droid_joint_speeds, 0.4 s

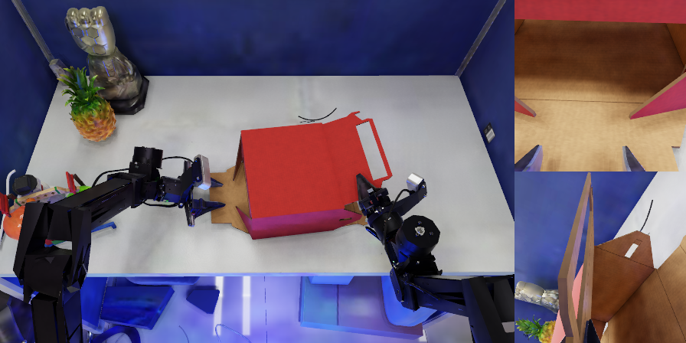R joints 2 90 20 68 -13 66, 397 -250 143, 97 25 -9, 3 -42 -91, 3. L joints -13 128 83 -11 59 55, 441 55 36, 7 -90 -43, -100 -8 1, 50. Camera 4 -4 846, 52 -4 -85, -7 -100 0

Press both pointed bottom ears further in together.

[0.00, 0.00, 0.00, 0.00, 0.00, 0.00, 1.00, 0.00, 0.01, 0.01, 0.00, 0.00, 0.00, 0.44]
